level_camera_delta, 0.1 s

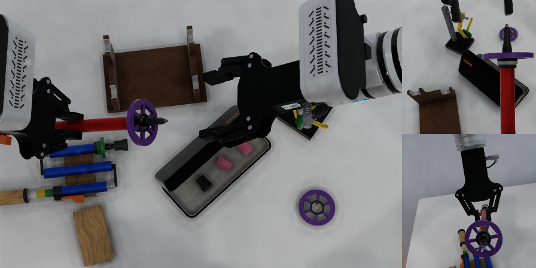R 15 676 212, -78 62 -1, 4 7 100, 61. L -152 721 201, 49 87 8, -5 12 -99, 15. Camera 924, 0 97 26, 100 0 0

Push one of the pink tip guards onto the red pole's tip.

R529524499497515490464 L500500505508515501485
